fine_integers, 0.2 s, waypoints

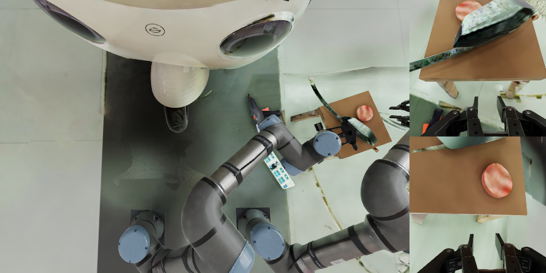R 508 -858 287, 28 42 -86, 86 29 42, 39. L 400 -538 285, 16 -47 -87, -95 -32 0, 34. Camera 299 -2 1206, 12 -2 -99, -1 -100 2
50802,-85837,28709,-16742,-25245,-8266,3898,39961,-53837,28511,22554,-16185,5959,3442

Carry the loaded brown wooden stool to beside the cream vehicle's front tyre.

50061,-85132,27392,-16763,-25240,-8242,0,39992,-54864,27187,22557,-16182,5968,1
